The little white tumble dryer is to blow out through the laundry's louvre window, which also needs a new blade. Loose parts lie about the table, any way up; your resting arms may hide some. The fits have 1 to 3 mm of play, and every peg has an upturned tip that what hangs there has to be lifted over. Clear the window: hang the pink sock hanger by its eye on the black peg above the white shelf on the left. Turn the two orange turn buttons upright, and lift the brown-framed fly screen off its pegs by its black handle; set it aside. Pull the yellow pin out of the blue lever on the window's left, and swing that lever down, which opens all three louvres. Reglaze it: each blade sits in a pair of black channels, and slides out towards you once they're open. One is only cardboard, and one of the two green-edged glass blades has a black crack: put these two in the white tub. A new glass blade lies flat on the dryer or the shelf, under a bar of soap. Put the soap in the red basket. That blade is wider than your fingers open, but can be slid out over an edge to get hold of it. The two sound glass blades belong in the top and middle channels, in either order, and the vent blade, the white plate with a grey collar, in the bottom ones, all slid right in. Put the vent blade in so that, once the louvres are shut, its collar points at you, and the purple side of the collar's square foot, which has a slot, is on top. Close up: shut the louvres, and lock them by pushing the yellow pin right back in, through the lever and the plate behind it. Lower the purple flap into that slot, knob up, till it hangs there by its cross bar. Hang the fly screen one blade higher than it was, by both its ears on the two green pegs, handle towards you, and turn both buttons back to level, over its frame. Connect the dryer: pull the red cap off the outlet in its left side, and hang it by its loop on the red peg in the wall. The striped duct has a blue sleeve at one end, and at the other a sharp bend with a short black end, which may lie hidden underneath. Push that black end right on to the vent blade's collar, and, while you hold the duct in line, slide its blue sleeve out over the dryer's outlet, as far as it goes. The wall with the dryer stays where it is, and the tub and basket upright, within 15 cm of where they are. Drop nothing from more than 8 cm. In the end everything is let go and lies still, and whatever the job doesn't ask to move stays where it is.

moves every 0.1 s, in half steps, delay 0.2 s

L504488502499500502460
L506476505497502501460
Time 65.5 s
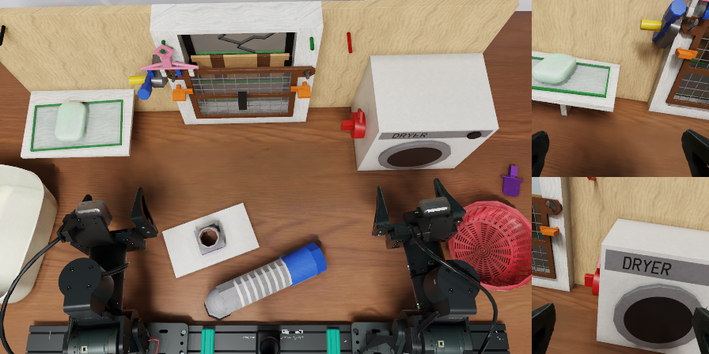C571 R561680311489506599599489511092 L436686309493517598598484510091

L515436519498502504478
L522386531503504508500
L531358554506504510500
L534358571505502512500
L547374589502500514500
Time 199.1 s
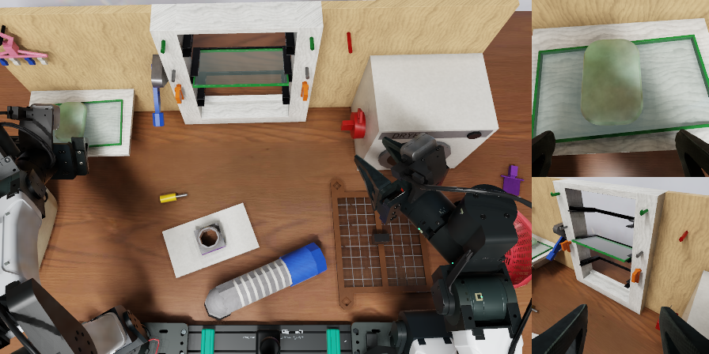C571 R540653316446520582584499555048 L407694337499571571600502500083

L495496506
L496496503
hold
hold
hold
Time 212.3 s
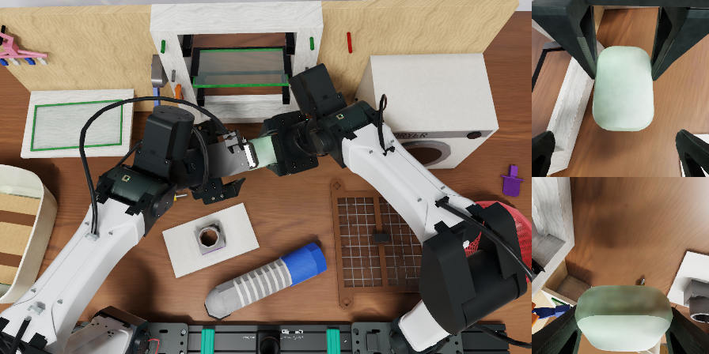C571 R501693330444582516526536410054 L486684326555569547533535412083

R643516440489540472490 L396448479492460445500
R667538463487536469490 L399450465492462440500
R676548475485530468490 L405448454496464437500
R672550475483522471490 L417452442499470439500
R667548466481514475490 L429456437501472440500
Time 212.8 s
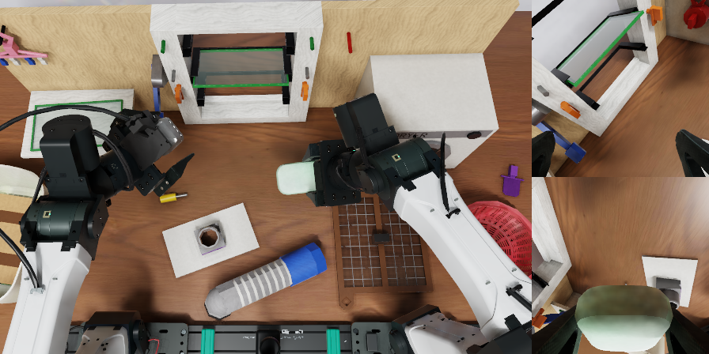C571 R523686316457588522509529405054 L462666327554547570567526431083

R663544457480510481490 L450472439500482446500
R658540450480506486490 L467486445499488453500
R653536441479506492490 L486502461495496462500
R648532434479506498490 L496512473493498470500
R641526430483510503490 L502522487491502478500
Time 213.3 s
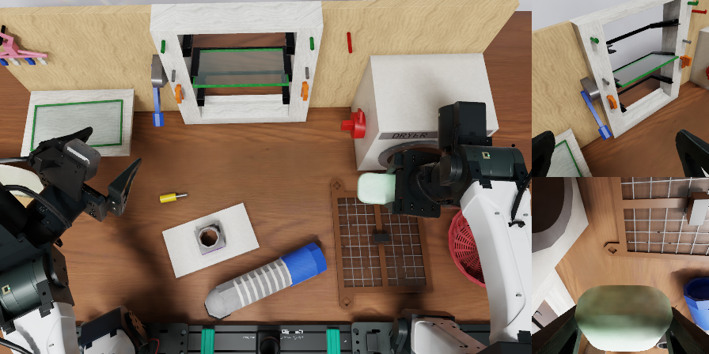C571 R559690310472594520491518402054 L445652316547523585586512450083

R638522431484514505490 L502530496488502483500
R640516436486520502490 L501532503487502487500
R641516439485526499490 L498534504488500489500
R630522447481528493490 L498534504488500489500
R618528452475530487490 L498534504488500489500
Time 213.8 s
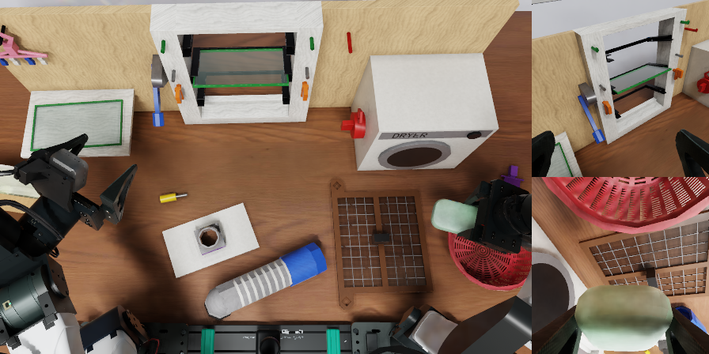C571 R591691297474595517468508406054 L445650313548518586586507450083

R585554465477524488490 L498526504490500493500
R561578473479518489490 L499516502494500495500
R526578475480512499490 L499512502
R499576470480508508490 L499508502
R492556471482506509490
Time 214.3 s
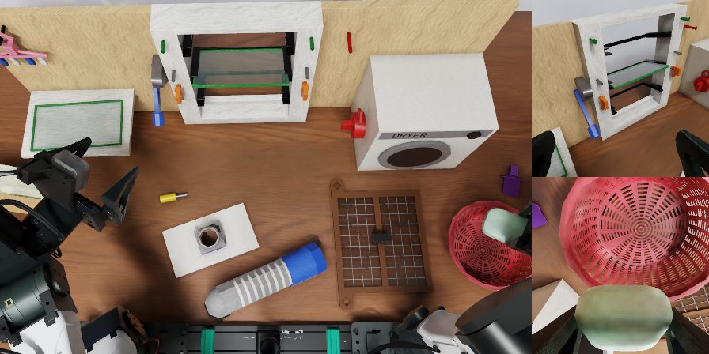C571 R611696293488598517453509412054 L445653313549520585586502450083

R491542473484504510490
R492536476485504508490
R492534476485504508490
R491534478487504509490
R491534478487504509490
R494528481487502507490
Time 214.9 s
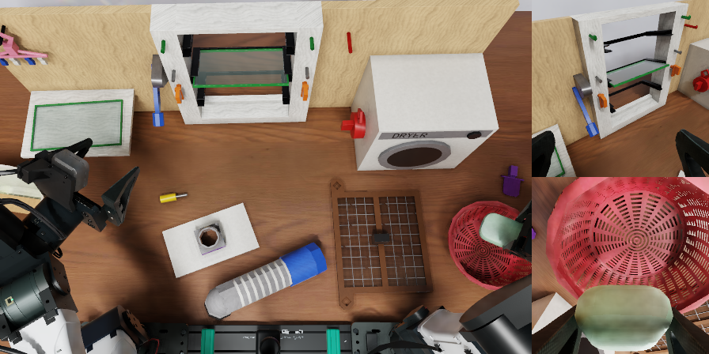C571 R612700292488598514451507413054 L445654313549520585586501450083

R497514487492502503490
R499506493
hold
hold
hold
